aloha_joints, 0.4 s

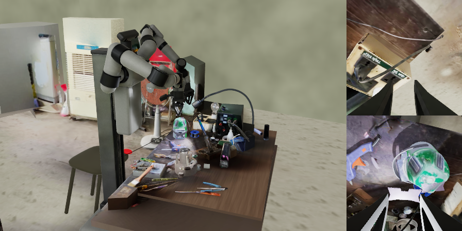R joints -71 10 -86 -113 -28 -4 -78, 228 153 167, 2 2 -100, -21 98 1, 39. L joints -56 114 -82 -128 -52 -25 -35, 210 398 153, 13 11 -99, -64 77 0, 26. Camera 830 -1591 823, -32 88 -34, 94 34 0
[-0.979, 1.998, -1.430, -2.226, -0.908, -0.431, -0.613, 0.29, -1.247, 0.169, -1.503, -1.978, -0.485, -0.066, -1.353, 0.44]

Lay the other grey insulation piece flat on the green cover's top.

[-0.979, 1.998, -1.430, -2.226, -0.908, -0.431, -0.613, 0.28, -1.230, -0.001, -1.478, -1.815, -0.492, -0.287, -1.367, 0.39]
